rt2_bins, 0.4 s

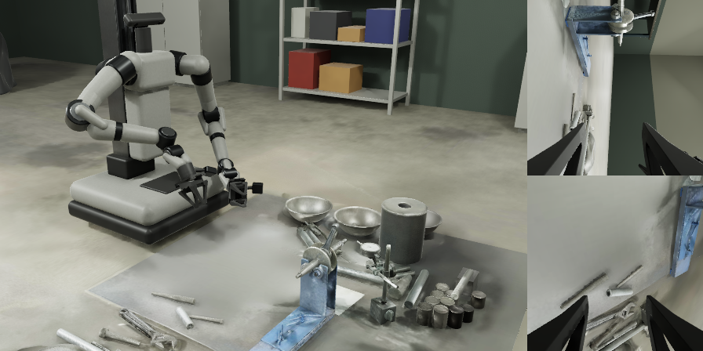R 466 -206 266, 52 -7 -85, 84 -11 53, 45. L 464 38 193, 82 -57 -4, 4 -1 100, 45. Base. Camera 1560 -1396 947, -54 77 -34, 82 57 0

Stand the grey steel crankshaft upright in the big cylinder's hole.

0 128 128 128 128 128 128 127 128 128 128 128 128 128 128 143 123 129
